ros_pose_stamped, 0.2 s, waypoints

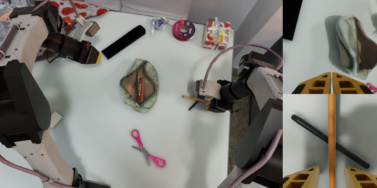R 373 -197 13, -1 33 -95, 100 1 -1, 29. L 413 208 117, 21 -63 -75, -39 -75 53, 0. Camera 97 -1 701, 35 7 -93, 19 -98 0
right_pose: {position: {x: 0.3725, y: -0.1966, z: 0.0131}, orientation: {x: -0.694, y: -0.701, z: -0.113, w: 0.121}}
right_gripper: {position: 0.0292}
left_pose: {position: {x: 0.4131, y: 0.2081, z: 0.1173}, orientation: {x: 0.922, y: -0.155, z: 0.166, w: 0.315}}
left_gripper: {position: 0.0000}

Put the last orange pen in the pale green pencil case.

right_pose: {position: {x: 0.3702, y: -0.1963, z: 0.0091}, orientation: {x: -0.694, y: -0.700, z: -0.112, w: 0.126}}
right_gripper: {position: 0.0000}
left_pose: {position: {x: 0.4131, y: 0.2082, z: 0.1172}, orientation: {x: 0.922, y: -0.155, z: 0.166, w: 0.315}}
